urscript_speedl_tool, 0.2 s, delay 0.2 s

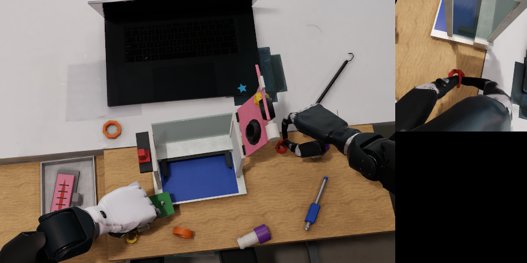R 183 1027 390, -58 81 -12, -33 -10 94, 0, tips 10 98 159, 10 127 172, -5 100 117, -19 108 113, -38 117 111. L -112 1031 212, 4 99 -10, 90 0 45, 22, tips 10 104 158, 11 152 161, 26 112 111, 34 109 111, 57 108 108. Camera 1117, 0 93 37, 100 0 0

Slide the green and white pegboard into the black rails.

speedl(in_tool([0.000, 0.000, 0.000, 0.00, 0.00, 0.00]), a=5) # right
rq_move(255) # right
set_thumb([0.000, 0.000, 0.000]) # right
set_index([0.000, 0.000, 0.000]) # right
set_middle([0.000, 0.000, 0.000]) # right
set_ring([0.000, 0.000, 0.000]) # right
set_little([0.000, 0.000, 0.000]) # right
speedl(in_tool([-0.036, 0.139, 0.010, 0.04, 0.04, 0.17]), a=5) # left
rq_move(255) # left
set_thumb([0.000, 0.000, 0.000]) # left
set_index([0.000, 0.000, 0.000]) # left
set_middle([0.000, 0.000, 0.000]) # left
set_ring([0.000, 0.000, 0.000]) # left
set_little([0.000, 0.000, 0.000]) # left
